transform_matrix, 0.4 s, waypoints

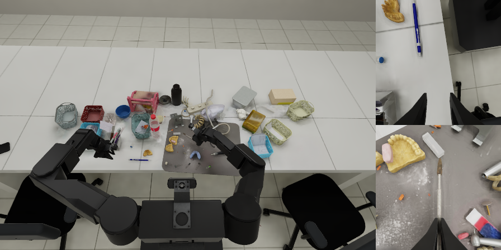R 561 -78 48, 32 44 -84, 81 -59 0, 4. L 404 397 120, -6 -41 -91, -99 15 0, 27. Camera -140 4 1212, 57 -3 -82, -2 -100 3
right matrix: 0.497 0.807 0.319 0.561 0.675 -0.591 0.442 -0.078 0.545 -0.005 -0.838 0.048; gripper: 0.004
left matrix: -0.139 -0.988 -0.060 0.404 -0.902 0.152 -0.405 0.397 0.410 -0.002 -0.912 0.120; gripper: 0.027

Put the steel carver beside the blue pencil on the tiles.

right matrix: 0.320 0.925 0.204 0.491 0.772 -0.379 0.510 0.060 0.549 -0.005 -0.836 0.073; gripper: 0.000
left matrix: -0.138 -0.989 -0.061 0.404 -0.902 0.151 -0.405 0.397 0.409 -0.001 -0.912 0.120; gripper: 0.029
